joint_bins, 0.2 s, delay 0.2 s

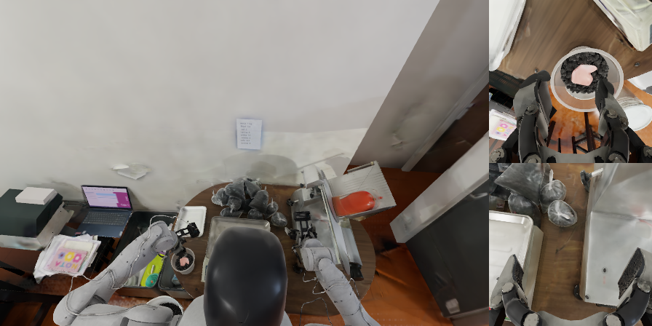R joints -68 -40 80 -135 -50 31 75, 456 -248 278, 80 11 -58, 15 -99 2, 120. L joints 66 -22 -68 -120 20 -16 -80, 348 301 149, 17 -17 -97, -78 -63 -3, 50. Camera -42 -8 1214, 69 4 -72, 8 -100 2

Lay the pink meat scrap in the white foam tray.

128 128 128 128 128 128 128 255 127 131 132 127 127 126 130 105
